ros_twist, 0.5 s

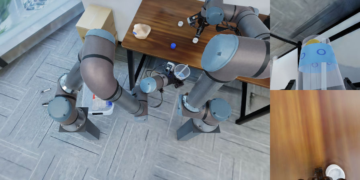R 503 -378 19, -1 0 -100, -90 44 1, 0. L 261 -260 -60, 49 -73 -47, 85 51 10, 82. Camera -265 17 834, 42 1 -91, 0 -100 -1

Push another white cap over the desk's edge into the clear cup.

right_twist: {linear: {x: -0.116, y: 0.058, z: 0.002}, angular: {x: 0.00, y: 0.00, z: 0.00}}
right_gripper: {position: 0.000}
left_twist: {linear: {x: 0.000, y: 0.000, z: 0.000}, angular: {x: 0.00, y: 0.00, z: 0.00}}
left_gripper: {position: 0.081}
